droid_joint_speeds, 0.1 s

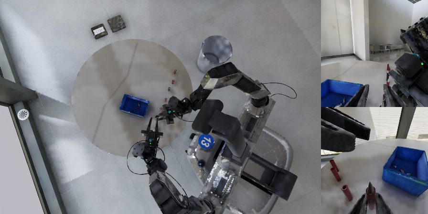R joints 51 113 -69 -31 -16 -18, 392 55 488, 58 56 -59, 70 -72 0, 11. L joints -22 94 -46 -47 -42 27, 396 83 565, 39 -89 -22, -92 -40 1, 23. Camera 313 165 1508, 9 -16 -98, -86 -51 0

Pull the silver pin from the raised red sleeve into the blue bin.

[-0.03, -0.05, -0.18, 0.27, 0.18, -0.11, 1.00, 0.00, 0.02, -0.05, 0.06, -0.03, 0.08, 0.77]
